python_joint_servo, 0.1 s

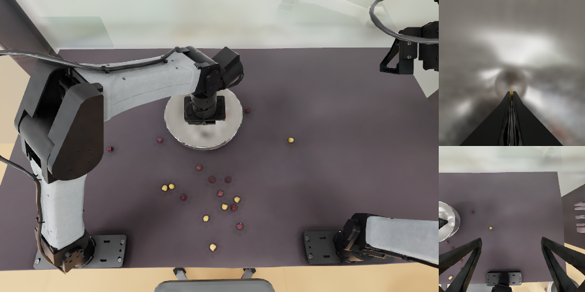R joints -14 78 99 -84 -6 -12, 279 -357 311, 47 0 -88, 0 -100 0, 98. L joints -44 122 95 -56 -8 -45, 332 25 50, 19 1 -98, 3 -100 -1, 6. Camera -33 -2 617, 45 -2 -89, -2 -100 1
right.servo_j([-0.236, 1.359, 1.731, -1.465, -0.111, -0.203])
right.gripper.move(0.098)
left.servo_j([-0.763, 2.135, 1.666, -0.974, -0.140, -0.779])
left.gripper.move(0.006)

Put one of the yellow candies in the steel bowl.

left.servo_j([-0.760, 2.151, 1.658, -0.965, -0.139, -0.773])
